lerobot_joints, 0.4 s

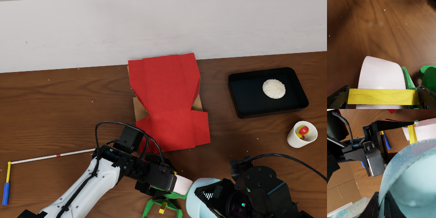R joints 28 46 57 -54 -23 71, 177 -84 270, 43 65 -63, -34 -53 -78, 6. L joints -29 99 62 -40 50 82, 241 -22 119, -21 -75 -63, -91 38 -15, 62. Camera 69 3 896, 47 -3 -88, -8 -100 -1
{"right_j1.pos": 28.2, "right_j2.pos": 45.6, "right_j3.pos": 56.7, "right_j4.pos": -53.9, "right_j5.pos": -22.6, "right_j6.pos": 70.6, "right_grip.pos": 7, "left_j1.pos": -29.2, "left_j2.pos": 98.7, "left_j3.pos": 62.4, "left_j4.pos": -39.6, "left_j5.pos": 50.4, "left_j6.pos": 82.5, "left_grip.pos": 68}

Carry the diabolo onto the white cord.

{"right_j1.pos": 28.2, "right_j2.pos": 45.6, "right_j3.pos": 56.4, "right_j4.pos": -53.9, "right_j5.pos": -22.6, "right_j6.pos": 70.6, "right_grip.pos": 0, "left_j1.pos": -29.2, "left_j2.pos": 97.7, "left_j3.pos": 64.2, "left_j4.pos": -42.0, "left_j5.pos": 50.5, "left_j6.pos": 81.9, "left_grip.pos": 53}
